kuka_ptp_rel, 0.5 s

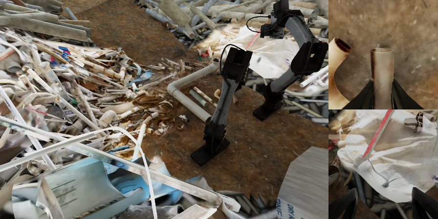R joints -33 62 75 -59 8 8, 228 -409 306, 50 -50 -71, -71 -71 0, 71. L joints -63 124 93 -50 -5 -34, 214 -161 40, 15 -10 -98, -48 -88 2, 24. Camera -353 774 859, 57 -44 -69, -61 -79 0

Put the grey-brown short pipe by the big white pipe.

R: GRIP(72.4)
L: PTP_REL {A1 0.02, A2 -0.25, A3 -0.30, A4 0.19, A5 0.21, A6 0.31}
L: GRIP(40.3)
